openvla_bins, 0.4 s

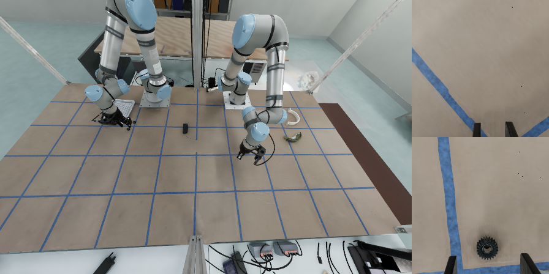R -585 -80 884, -5 49 87, -100 -7 -2, 56. L 229 123 813, -6 50 86, -60 67 -43, 24. Camera 805, 6 -50 -86

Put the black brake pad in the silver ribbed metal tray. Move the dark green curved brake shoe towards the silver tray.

128 128 128 128 128 128 162 219 125 133 130 107 91 70
